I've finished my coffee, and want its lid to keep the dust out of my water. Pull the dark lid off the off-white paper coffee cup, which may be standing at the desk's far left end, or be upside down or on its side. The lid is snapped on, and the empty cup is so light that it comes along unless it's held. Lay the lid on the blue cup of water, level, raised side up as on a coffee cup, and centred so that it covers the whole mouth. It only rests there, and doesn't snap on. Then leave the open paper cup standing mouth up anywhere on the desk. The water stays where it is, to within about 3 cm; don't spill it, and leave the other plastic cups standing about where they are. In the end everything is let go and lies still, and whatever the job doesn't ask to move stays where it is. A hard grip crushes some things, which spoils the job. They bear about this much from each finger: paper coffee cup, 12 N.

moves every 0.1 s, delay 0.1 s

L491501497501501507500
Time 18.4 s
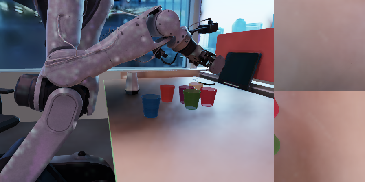C513 R571518418577557528533502405121e452514384 L547514535582557503505498400121e425510522

L481503494501503513500
L468501488502506522500
L456504485503508530500
L454503484503509532493e525402679
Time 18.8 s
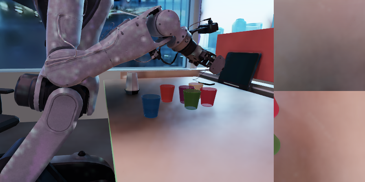C513 R571518418577557528533502405121e452514384 L536516530563577498500497400121e431503536

L437517489508511542493e543363671
L425528497510509548488e555356624
L421531512513506549492e555371574
L437524519512501539492e542407537
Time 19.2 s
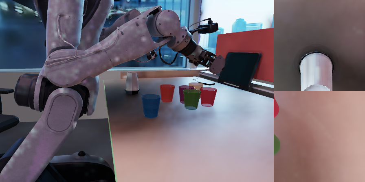C513 R571518418577557528533502405121e452514384 L519521519526596493482497402108e444475573

L452516518509499530500e532434517
L474508516506499517500e517463507
L496500509503500503500
L501499501
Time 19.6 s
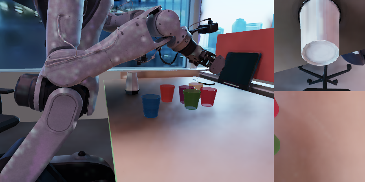C513 R571518418577557528533502405121e452514384 L507525523500600500483500402105e453456580

hold
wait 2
L491508501501500500495
L481517501500500500495
L467532502500500501495
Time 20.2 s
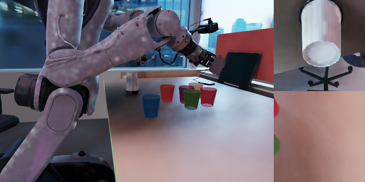C513 R571518418577557528533502405121e452514384 L505528523501600501482501402101e451456581

L460542503500500502495e478499505
L469538502500500502495e487501503
L483529501500500502495
L494516501500500501495
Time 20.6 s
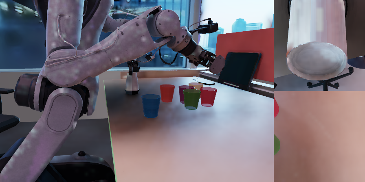C513 R571518418577557528533502405121e452514384 L495542524501600501483501402095e445456582

L496507500500500501495
L499502500500500500495
L500501500500500500495
L499501500500500500495
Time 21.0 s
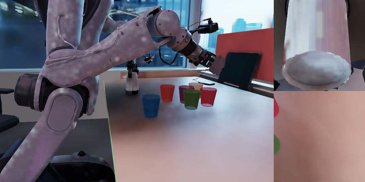C513 R571518418577557528533502405121e452514384 L494543524500600500483500402088e445457582

L499501500500500500495
L499501500500500501495
L500500500500500500495
L500500500500500500495
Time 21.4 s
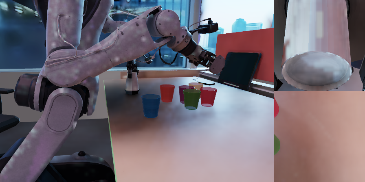C513 R571518418577557528533502405121e452514384 L494543524500600500483500401082e445457582

L500500500500500500495
L500500500500500500495
L500500500500500500495
L500500500500500500495
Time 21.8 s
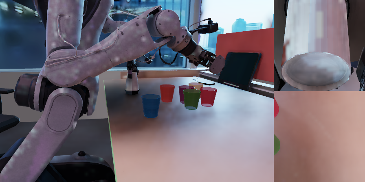C513 R571518418577557528533502405121e452514384 L494543524500600500483500402076e445457582

L500500500500500500495
L500500500500500500495
L500500500500500500495
hold
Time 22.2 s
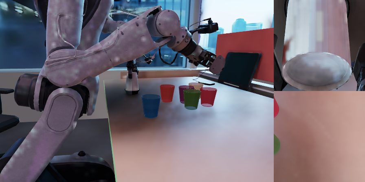C513 R571518418577557528533502405121e452514384 L494543524500600500483500402069e445457582

hold
hold
hold
L500500500500500500495
L500500500500500500495
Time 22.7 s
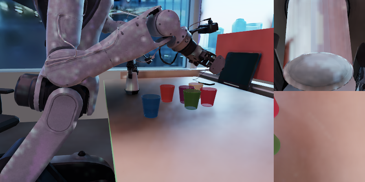C513 R571518418577557528533502405121e452514384 L494543524500600500483500402067e445457582

L500500500500500500495
L500500500500500500495
hold
L500500500500500500507
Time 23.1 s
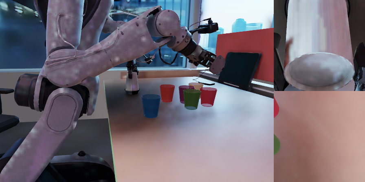C513 R571518418577557528533502405121e452514384 L494543524500600500483500402066e445457582

hold
hold
hold
R501499506503499501500 L500488500
R502497512505497502500 L500477500
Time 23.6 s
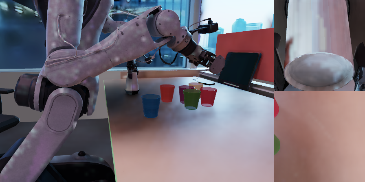C513 R571518419577557529533504406121e453514384 L493542524499600501483500402066e444456583

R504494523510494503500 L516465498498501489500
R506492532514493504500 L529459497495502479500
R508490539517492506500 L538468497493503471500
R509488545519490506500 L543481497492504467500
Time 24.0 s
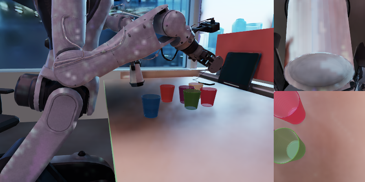C513 R572515432569555547542523412121e458514389 L505528523527596494480499402066e437450584

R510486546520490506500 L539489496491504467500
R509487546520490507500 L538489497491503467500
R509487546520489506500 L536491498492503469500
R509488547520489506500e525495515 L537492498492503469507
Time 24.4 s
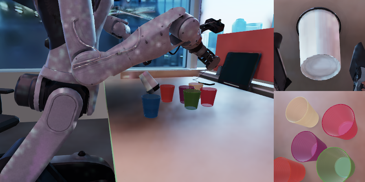C513 R575510451555543572551551431121e467514396 L523521521569569479473499404063e428446585

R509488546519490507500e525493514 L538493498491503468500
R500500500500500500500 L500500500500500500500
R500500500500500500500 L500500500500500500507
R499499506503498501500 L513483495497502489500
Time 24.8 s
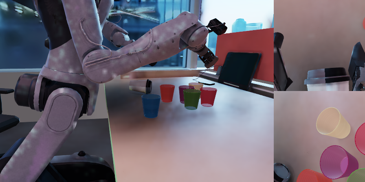C513 R576508459549536579553561440121e472513399 L531518520582551474470499405060e429448585

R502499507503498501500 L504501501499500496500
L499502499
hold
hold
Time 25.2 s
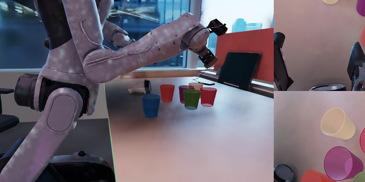C513 R576508461547534581553563443121e473513399 L532518520584548473470500405059e429449585

hold
hold
R491503496497499499500 L499504500501500504520
R482507491495498497500 L498507500502500509519
R466515482491496493500 L498509499503500515534
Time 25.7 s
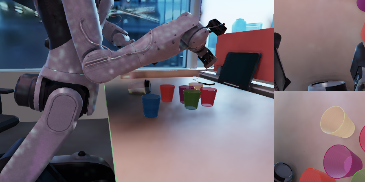C513 R573508459547535581555560442121e468513397 L530521520580555475470499405075e430449585

R454521476488495491500 L498512498504500520524
R446525471486494491500 L498514498505499524536
R444525470485493491500e446496458 L499515499506499526524
R443526469485493491500e443490458 L499515498506500526514
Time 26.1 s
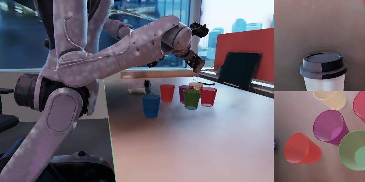C513 R554516449546543578568540438121e451513386 L527530520554582481472496404118e438453584

R443527469484493490500 L500515498506500525500
R442527469485494491500 L500516498506499525500
R442525470485494491500 L498518498506499526500
R446523472486494492500 L498516498505500523500
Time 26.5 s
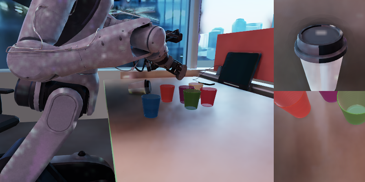C513 R532526437547552572578514439121e429506374 L524538520518598489475494403120e454459579

R450521475488494494500 L499514498504500520500e537510480
R463516482492496496500 L500510499503500514500
R474511488494498498500e477472481 L501507499502500510500
R487505494497499499500e491483482 L500503499501500505500
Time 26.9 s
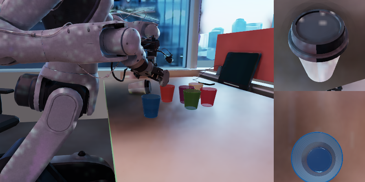C513 R518531429547557567582500442121e412495369 L523543519496600494476493403120e465462573

R492503499
R498501500
hold
hold
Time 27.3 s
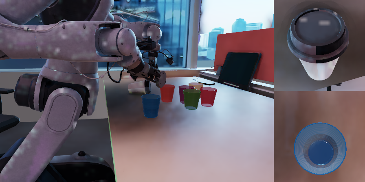C513 R517532429546558567583500443121e411492366 L523543519495600494476493403120e466463573

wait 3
L492505502
L483511503500499500500
L466524508501498500495
L454532510501499500495
L456537508500499502494e476503510
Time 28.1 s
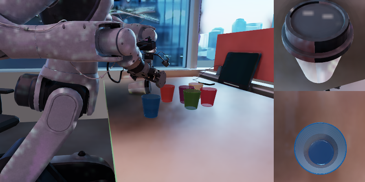C513 R517532429546558567583500444121e411492366 L513550521497600495478494403116e461464575

L466537505500499502494
L479530503500500501494
L487524502500500501494
L495513502500500500494
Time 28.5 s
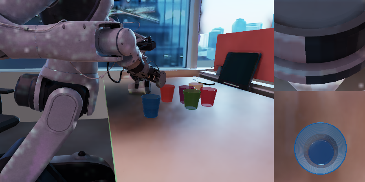C513 R517532429546558567583500444121e411492366 L504562522495600494479493403109e455466576

L497506501500500500494
L500502501500500500494
L500501501501500500494
L500501501501500500494
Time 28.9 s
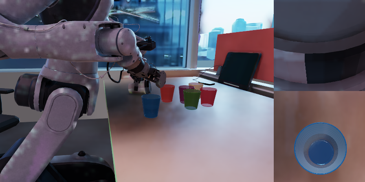C513 R517532429546558567583500444121e411492366 L503563522495600495479494402101e455466576

L500501500500500500494
L500500500500500500494
L500500500500500500494
L500500500500500500494
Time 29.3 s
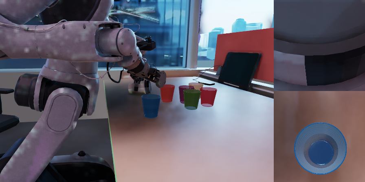C513 R517532429546558567583500444121e411492366 L503563522495600495479494403093e455467576

L500500500500500500494
L500500500500500500494
L500500500500500500494
L500500500500500500494
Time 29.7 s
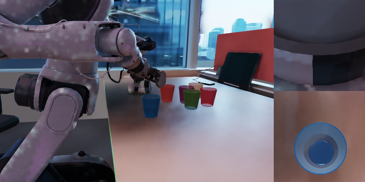C513 R517532429546558567583500444121e411492366 L503563522495600495479494403085e455467576

L500500500500500500495
hold
hold
R504497510501499500500 L500490500500500500495
R509495519501497501500 L500480500500500500507
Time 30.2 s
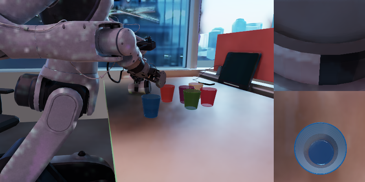C513 R517532430546558568583500444121e414494366 L502563522494600495478494403083e454465577

R519489537502494501500e541528496 L513466498497503493500
R527485549503492501500e558536502 L524458495494505487500
R530481557504490500500 L536466492490508479500
R533480559504490500500 L544478490487510474500
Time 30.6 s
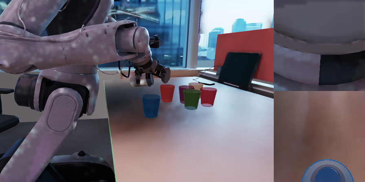C513 R524529447536557574588505453121e431504369 L512549520512598485469490405082e450461580

R533479561504490500500 L543486492486510473500
R533478561504491500500 L543487492486510473500
R533478561504491500500 L543488493487510474500
R532479561504491501500 L543488493487510474500e494511497
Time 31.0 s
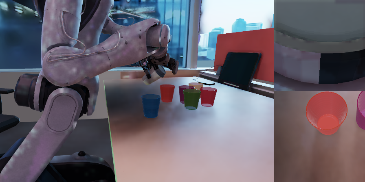C513 R536522471525554580593509465121e457513381 L530542514544581461449487415082e445460581

R532479560504490501500 L543488493487509474500e499517494
R532479561504490501500 L543489492487509474500
R529481556503491501500 L539490492488509477500
R525482552503492501500 L535491493489508479500
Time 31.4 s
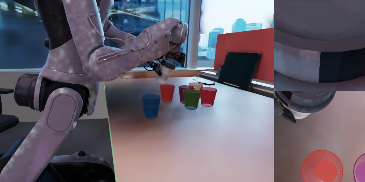C513 R548516494512551585597513479121e478511397 L548536510562550440433494426082e446466579

R519486538502494501500 L526494496492505485500
R513489527502496501500 L518497498495503490500
R506494513 L510498499498502495500
R501496505e506497499 L503500500
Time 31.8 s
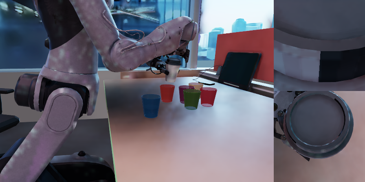C513 R554512505506549587598514485121e489506405 L555535509565535432428499430082e450471575

R500498501e503499497
hold
hold
hold
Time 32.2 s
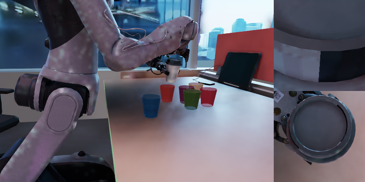C513 R554512505506549587598514485121e489505406 L556535509565535432428500431082e451471575

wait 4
R500507506
R500513511
R499521520500500500493
R499525526500500500493
R497520524500499501492
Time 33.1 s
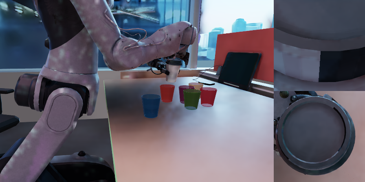C513 R555519512508549587598514484115e490505408 L556534509565535432428500431082e451471575

R498511520
R500503511
R498500505
R499499501
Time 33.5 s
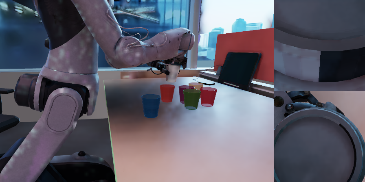C513 R555522516507549587598514484111e490504412 L556534509565535432428500431082e451471575

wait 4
R498499501500500500495
R498498501500500500495
R498499501500500500494
R499500501500500500494
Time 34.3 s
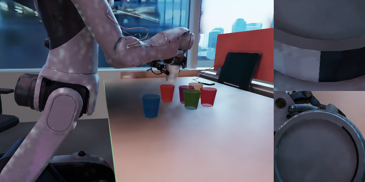C513 R554522517506549587598514485106e490504412 L556534509565535432428500431082e451471575

R500501501500500500494
R500501500500500500494
R500501500500500500494
hold
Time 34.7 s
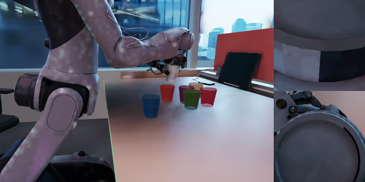C513 R554522517506548587598514485099e490504412 L556535509565535432428500431082e451471575

hold
hold
R500500500500500500495
R500499500500500500507
R500498500
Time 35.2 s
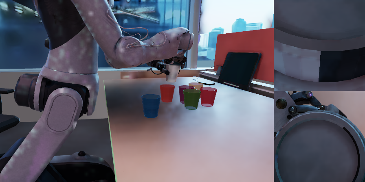C513 R554522517506548587598514485098e490504412 L556535509565535432428500431082e451471575

R500497500
R500497500
R501496500
R501494500
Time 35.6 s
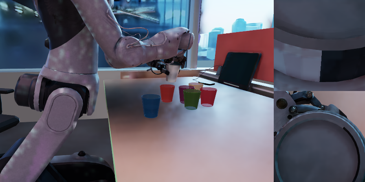C513 R554521517506549587598514485098e490504412 L556534509565534432428500431082e451471575

R501493499
R502492499
R502491499
R502494500 L500500500500500500507
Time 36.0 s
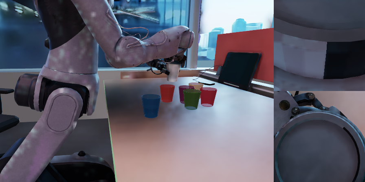C513 R554520516506549587598514485098e490503412 L556534509565534432428500431080e451471575

R502496500
R502498500 L500500500500500500507
R502498500
R501498500
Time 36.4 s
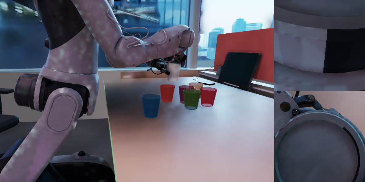C513 R554519517506549587598514485098e491503412 L556534509565534432428500430079e451471575

R501498500
R501498500
R501498500
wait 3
L500500500500500500507
hold
R500499500501500501500
R500498500502500502500
R500499499503500503500
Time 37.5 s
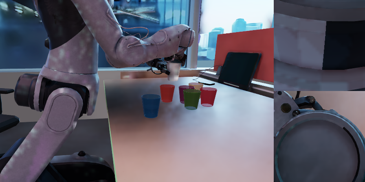C513 R554518517506547588598515485098e491503412 L556534509565534432428500430078e451471575

R500499499504500504500
R499500500504500505500
R498501500504500505500
R498501500504500505500
